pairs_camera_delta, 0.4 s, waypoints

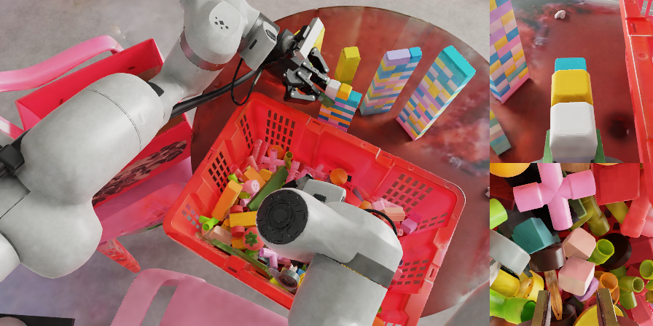R 171 169 765, 37 31 88, 84 -51 -18, 36. L 177 -139 807, 80 52 28, -43 84 -33, 24. Camera 878, -4 -37 -93

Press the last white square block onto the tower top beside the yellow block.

R: position x=-2 y=+3 z=-3 rotation rx=+0.1 ry=+5.5 rz=+2.3 grip=-1 | L: position x=+0 y=+1 z=+5 rotation rx=+0.4 ry=-0.6 rz=-0.7 grip=-24
